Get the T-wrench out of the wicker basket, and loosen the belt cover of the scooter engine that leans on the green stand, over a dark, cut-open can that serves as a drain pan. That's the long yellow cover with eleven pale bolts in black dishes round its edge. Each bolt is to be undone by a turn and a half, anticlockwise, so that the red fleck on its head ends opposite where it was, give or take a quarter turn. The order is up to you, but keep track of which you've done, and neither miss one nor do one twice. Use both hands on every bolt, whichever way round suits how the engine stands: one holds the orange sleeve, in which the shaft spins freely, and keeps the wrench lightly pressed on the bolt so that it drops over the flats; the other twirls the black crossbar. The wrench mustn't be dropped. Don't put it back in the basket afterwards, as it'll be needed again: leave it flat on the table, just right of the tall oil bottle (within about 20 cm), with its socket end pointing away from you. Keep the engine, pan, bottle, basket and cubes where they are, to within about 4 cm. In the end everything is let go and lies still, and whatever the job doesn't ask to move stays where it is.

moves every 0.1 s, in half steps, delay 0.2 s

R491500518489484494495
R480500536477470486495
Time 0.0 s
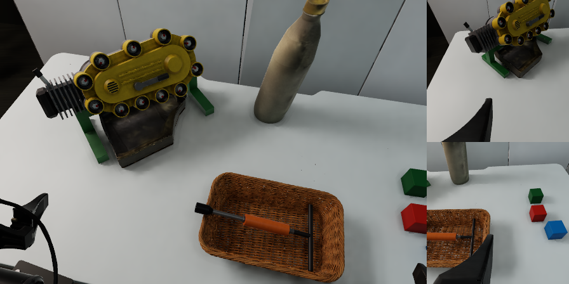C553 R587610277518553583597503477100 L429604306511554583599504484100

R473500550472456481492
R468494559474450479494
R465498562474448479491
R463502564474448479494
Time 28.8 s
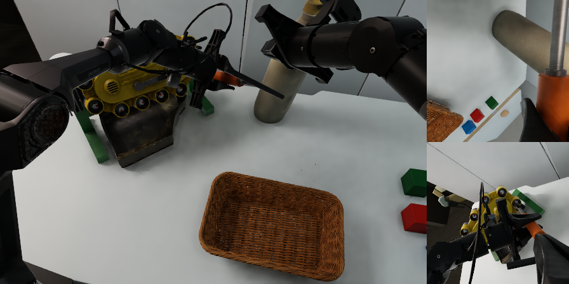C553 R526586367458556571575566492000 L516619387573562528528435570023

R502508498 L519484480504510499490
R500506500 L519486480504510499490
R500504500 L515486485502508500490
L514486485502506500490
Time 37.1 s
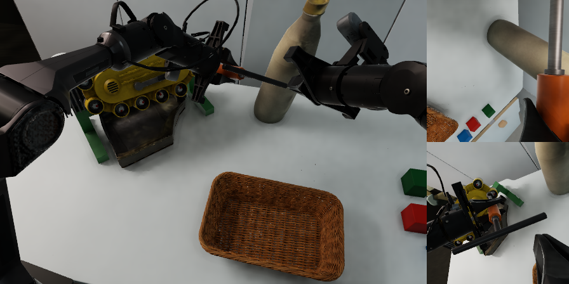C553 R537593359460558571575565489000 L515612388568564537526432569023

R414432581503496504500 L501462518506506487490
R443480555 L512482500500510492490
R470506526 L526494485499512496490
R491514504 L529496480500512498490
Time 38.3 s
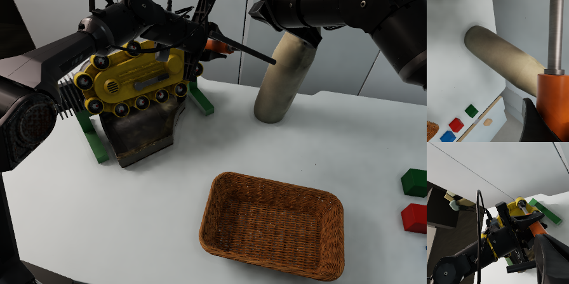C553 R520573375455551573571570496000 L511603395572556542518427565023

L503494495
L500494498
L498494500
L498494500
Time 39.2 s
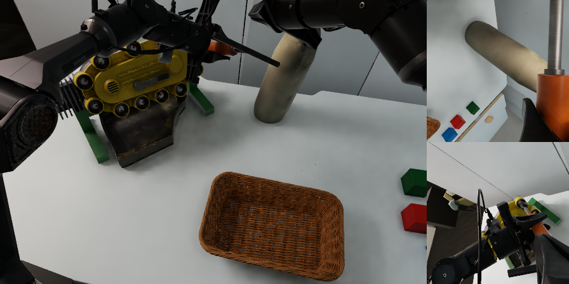C553 R520573375455552573572570495000 L513603394572556541519427566023

hold
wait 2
R494504511 L497506507498496502490
R486512521 L496514511499492506490
R483516528504502501500 L494514511501492506490
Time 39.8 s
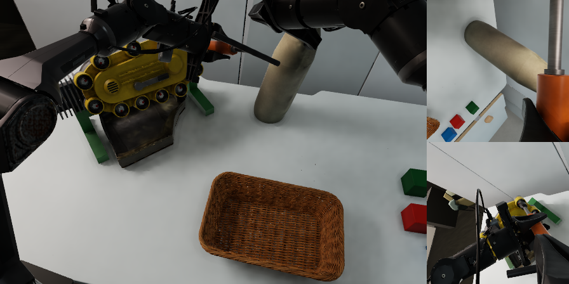C553 R520573375455552573572570495000 L513603393572555541519427566023

R481518530507502503500 L496516513501496506490
R483516530509502504500 L498512511
R485516527509502506500 L499512506
R486518525509500506500 L499514504
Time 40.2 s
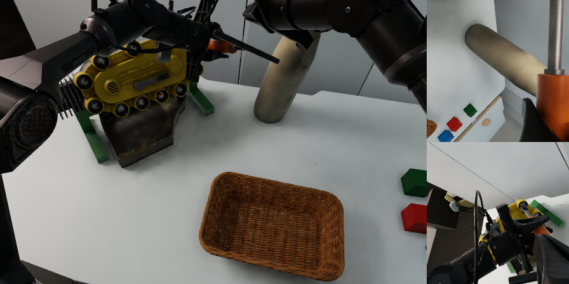C553 R518575378455549574571570497000 L512603395571556543517428567023

R486518523509500506500 L499516504
R483520528509500506500 L496520511
R478522533507500507500 L493522516
R468522524503498506500 L490520520
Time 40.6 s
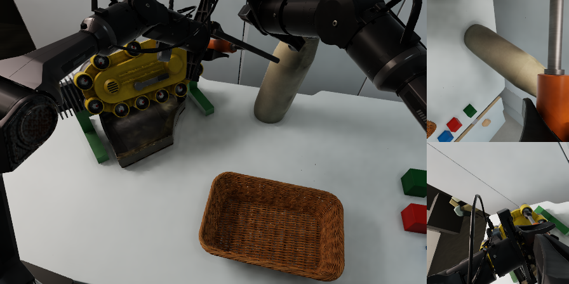C553 R516578382454544577570572500000 L512603395571556543517428567023

R462522515499494506500 L486518523
R462512501499492506500 L481518528
R464502493499492506500 L476524535
R476498492501494504500 L476524533
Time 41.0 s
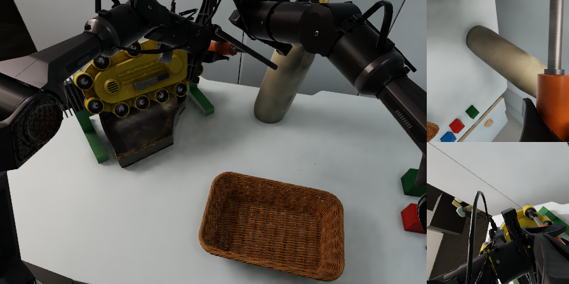C553 R512582385453542577568573502000 L512605396571557542519428567023

R485498497 L473524531503494504490
R492500500 L473524530503494504490
R492502500 L473524530503494504490
R494500499 L473524530503494506490
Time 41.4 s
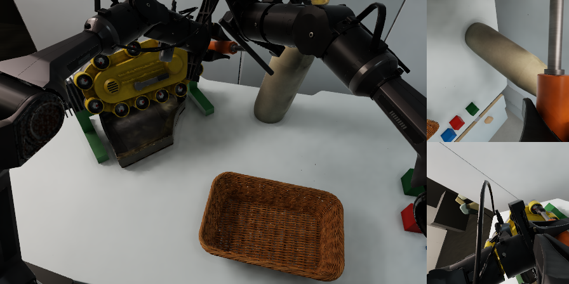C553 R509582384450541576567574504000 L513605396572556540519428567023

R494502499 L473526530503492506490
R494502499 L475524529503492504490
R496502501 L477522527503494504490
R496502501 L477522527503494506490
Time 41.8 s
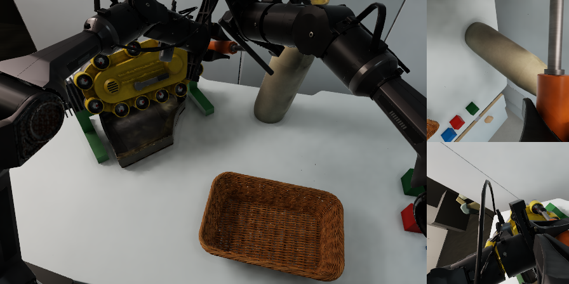C553 R509582384450541576567574504000 L513604396573556540519428567023

R496502501 L475522527503492506490
L477522527503492506490
L477522527503492506490
L477522527503492506490
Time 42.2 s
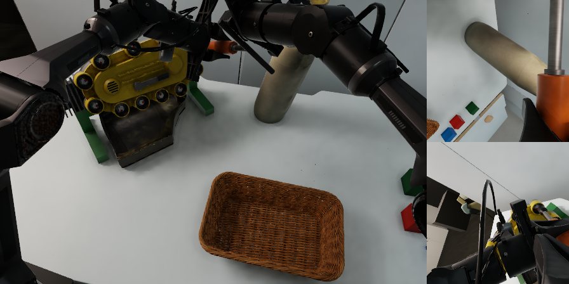C553 R509582385449541576566575504000 L513604396573556539519428567023

L477522527503492506490
L475522527503492506490
L477522527503492504490
R500500500 L500500500500500500490
hold
L498502502
L496502503
L498502502
L498502502
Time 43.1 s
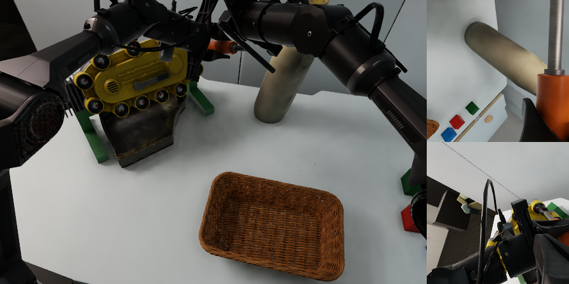C553 R508582385449541576566575504000 L513604396573556539519428567023

L498504502
L498502502
L498502502
L498502502
R525478473497502496500 L508492488502496502490
R548458444493504493500 L520480476503494506490
R574430405488506488500 L527470460503494504490
R589408379487506486500 L530458445
R566450449492506487500 L512470467
R535502526497506493500 L497488494499502496490
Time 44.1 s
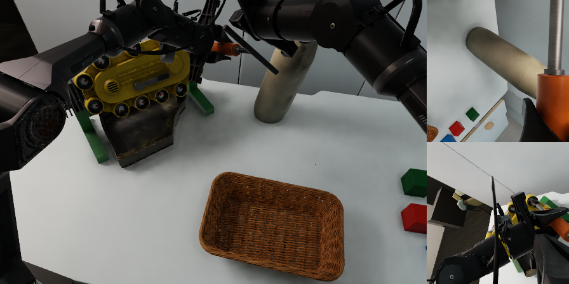C553 R514575374451547573569573499000 L513605396569558544519428567023

R514528552499504494500 L495496497
R509532539499504494500 L502494491
R509510517 L513490483497504496490
R512492508 L513490481497504496490
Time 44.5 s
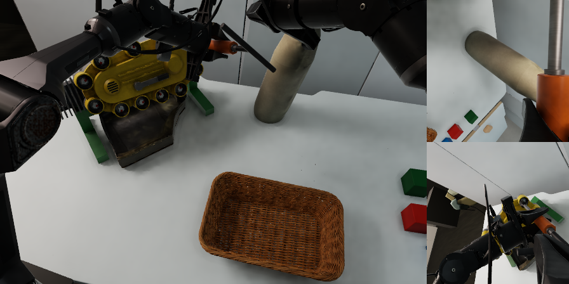C553 R519573373455552573572570495000 L512604396568558545518427566023

R511488506 L513490481497504496490
R511488506 L513490481497504496490
R507490505 L513492483
R507492503 L511492484
R507494503 L508492486
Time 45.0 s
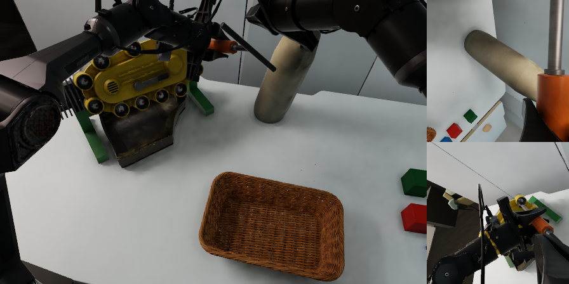C553 R519574374455552572572569495000 L512604396568558545518427566023

R505496503 L506492489
R504496501 L506492491
L505494495
L506496497
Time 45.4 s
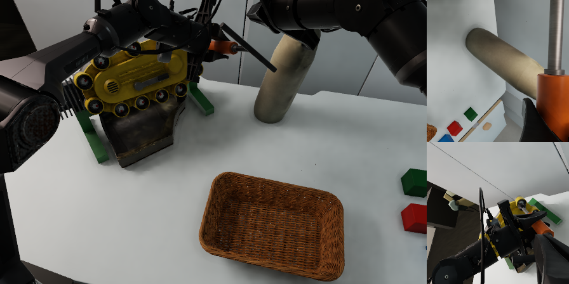C553 R520573375455551573572569496000 L512604395569558544518428567023

hold
hold
hold
hold
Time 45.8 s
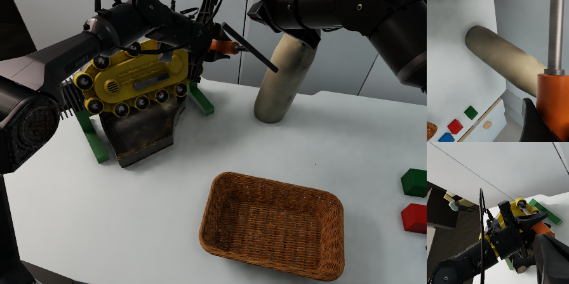C553 R520573375455551574572569496000 L513603394569557544518428567023

hold
R497504505 L495500505500504498490
R496506509 L491502508499506496490
R496508511 L490502510499506496490
R494510511 L488508514
R494512509 L490510514
R495510507 L494510511
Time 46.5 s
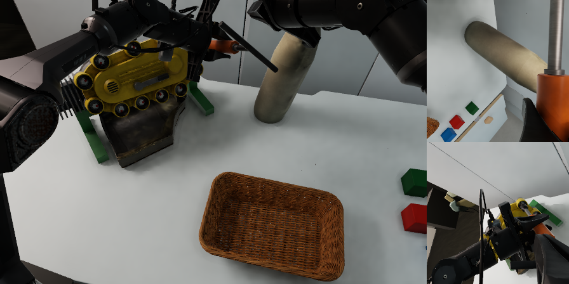C553 R520572375455550574572569496000 L513602394572556541519427566023

R495508507 L496508509
R495508507 L495506507
R497508505 L495506507
R498506502 L495506507
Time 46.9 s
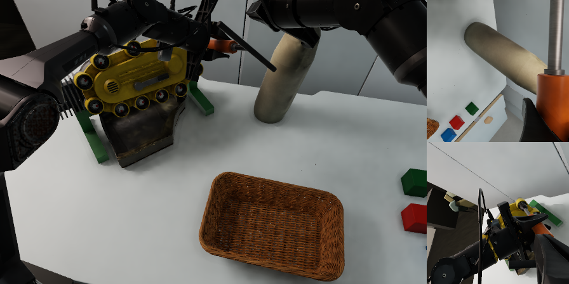C553 R519573376455551574572569496000 L512603395572556541519427566023

L495506507
L497504505
hold
hold
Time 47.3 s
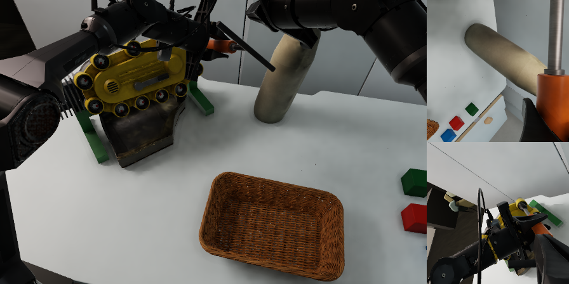C553 R519574376455551574572569496000 L512603395572556541519428566023

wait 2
R487514519505500503500 L496500503
R476526537509500506500 L493500507
R467536549514500510500 L490504512
R465540553516500511500 L488506514
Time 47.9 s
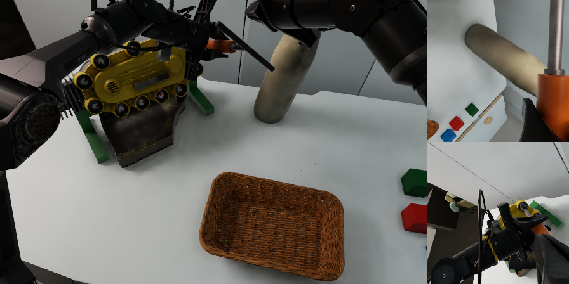C553 R519574378455549575572570497000 L512604396572556541519428566023

R462530536510498510500 L489510516
R459518518506496509500 L487514519
R459508498500492508500 L484516523
R458500483499490506500 L482518526
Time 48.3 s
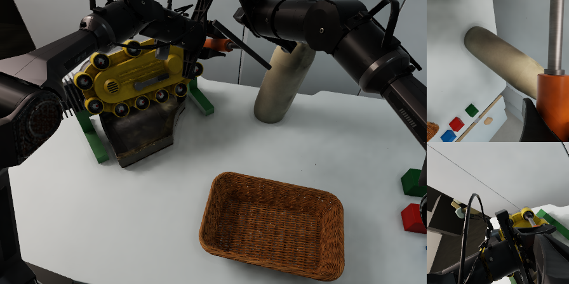C553 R514581386454542578569572502000 L510604398572556541519428566023

R470496483499492504500 L486514521
R481494487 L485514519
R488494492 L485516519
R491494494 L485516519503494504490
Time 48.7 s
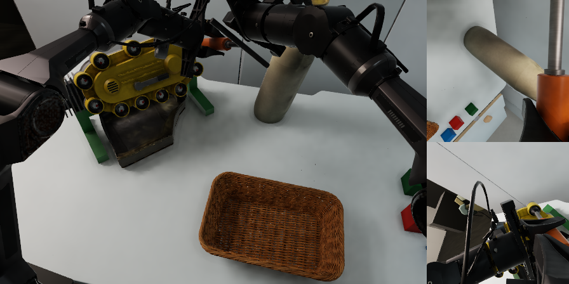C553 R510583386451541577567574504000 L510605399574555539519428567023

R491496494 L485516519503494504490
R493496493 L485516519503494504490
R495496495 L485514517502494502490
R497496496 L485514517502494502490
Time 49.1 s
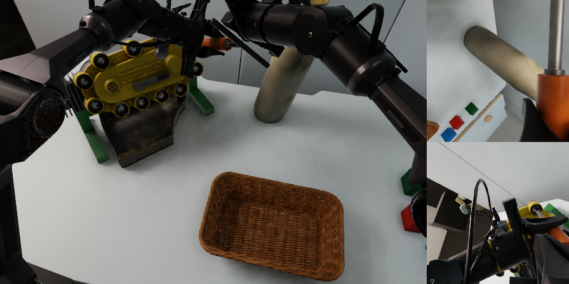C553 R509583385450541576567574504000 L510605399574555539519428567023

L487514517500494502490
L486512515
L486512515501494504490
L486512515501494504490
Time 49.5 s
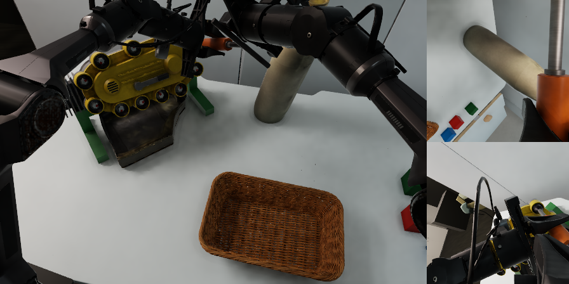C553 R508583385449541576567574504000 L510605399574555539519428567023

L486512515
L486510515
L486510513
L486512513
L486510513
L486510513
L486512513
R476522472492492500500 L492508510
R455544443486484499500 L495506505
R461580424477482494500 L495506505
R477614419469484487500 L493504505
R530636443468498480500 L493502507500494500490
R578646469468512471500 L493502507500492500490
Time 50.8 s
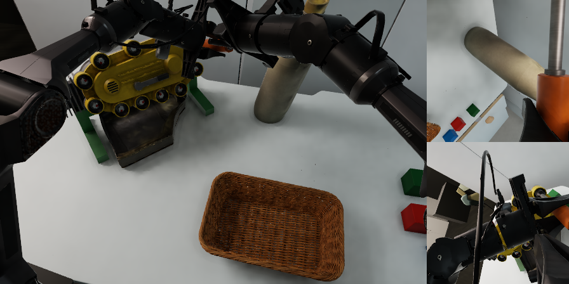C553 R505585378446544572566575504000 L510605399573556539520428566023

R617606519482524471500 L491502508500492500490
R644562562497534472500 L491502508500492502490
R626494596513534483500 L489502506498492502490
R599440614527530493500 L486502503499494504490
